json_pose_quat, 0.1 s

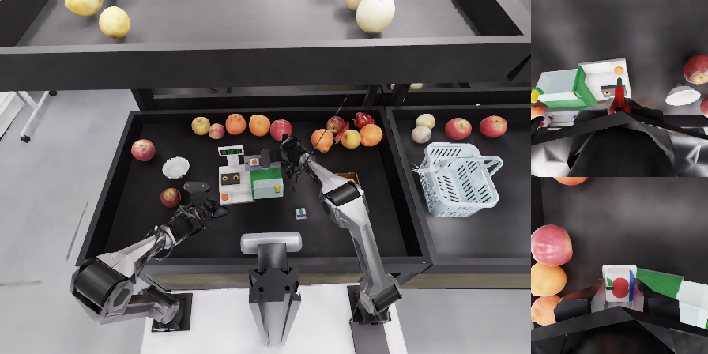R 520 -85 149, 48 -1 -88, -88 -7 -47, 30. L 304 180 205, 62 -7 -78, 10 100 -2, 12. Camera -160 -4 1084, 54 0 -84, -3 -100 -2
{"right": {"position": [0.520, -0.085, 0.149], "rotation": [0.162, -0.709, 0.662, -0.184], "gripper": 0.030}, "left": {"position": [0.304, 0.180, 0.205], "rotation": [0.328, 0.043, 0.943, -0.024], "gripper": 0.012}}

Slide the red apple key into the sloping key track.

{"right": {"position": [0.518, -0.077, 0.148], "rotation": [0.172, -0.701, 0.669, -0.179], "gripper": 0.000}, "left": {"rotation": [0.327, 0.044, 0.944, -0.023], "gripper": 0.000}}
